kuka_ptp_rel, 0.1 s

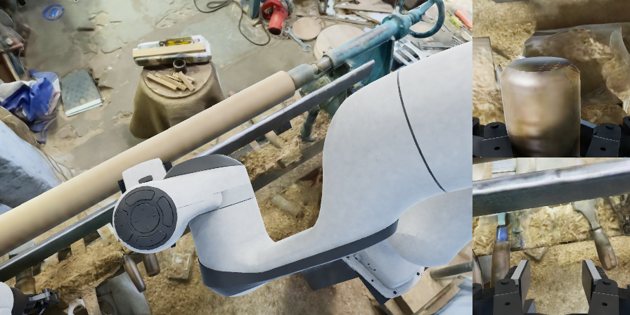R joints 26 -10 36 -142 -18 139 39, 267 95 212, 32 -5 -95, -15 -99 0, 42. L joints -26 -32 66 -170 53 143 130, 274 440 94, 0 0 -100, 10 99 0, 0. Camera 30 78 865, 37 -23 -90, -54 -84 -1

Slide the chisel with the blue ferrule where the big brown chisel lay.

R: PTP_REL {A1 -0.15, A2 2.44, A3 0.69, A4 1.29, A5 -2.91, A6 -0.07, A7 2.80}
R: GRIP(42.3)
L: PTP_REL {A1 -0.13, A2 -0.29, A3 0.13, A4 0.03, A5 0.20, A6 -0.28, A7 -0.15}
L: GRIP(0.0)
